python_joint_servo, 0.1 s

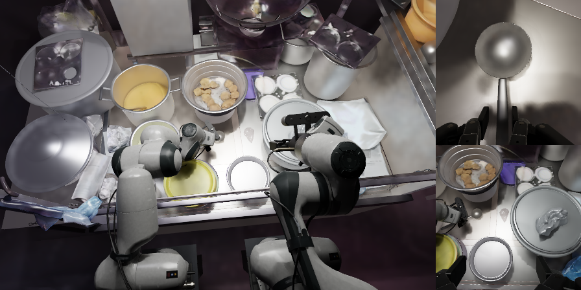R joints -1 -65 -8 -163 -5 128 -5, 351 -266 590, 50 1 -87, 1 -100 0, 89. L joints -2 67 -11 -99 30 178 28, 620 18 16, 21 -18 -96, -89 -45 -11, 34. Camera 45 -11 1347, 39 -3 -92, -10 -100 -1
right.servo_j([-0.010, -1.137, -0.144, -2.844, -0.091, 2.227, -0.088])
right.gripper.move(0.089)
left.servo_j([-0.031, 1.168, -0.191, -1.723, 0.529, 3.107, 0.495])
left.gripper.move(0.034)

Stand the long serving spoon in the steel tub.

left.servo_j([-0.018, 1.170, -0.204, -1.723, 0.529, 3.100, 0.502])
left.gripper.move(0.000)
